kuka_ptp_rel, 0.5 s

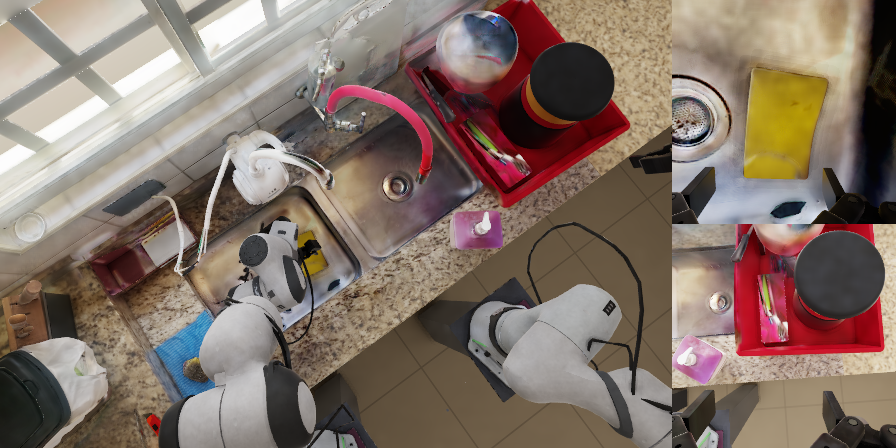R joints 9 -67 -41 -130 -34 88 -17, 201 -591 462, 26 -2 -97, -9 -100 0, 88. L joints -6 37 -17 -129 -9 161 -12, 450 39 -60, -12 -20 -97, 0 -98 20, 88. Camera 318 16 1214, 13 -9 -99, -58 -82 0

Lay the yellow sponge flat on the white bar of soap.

R: GRIP(88.2)
L: PTP_REL {A1 -1.40, A2 2.13, A3 0.85, A4 3.71, A5 2.47, A6 -2.18, A7 2.12}
L: GRIP(88.4)
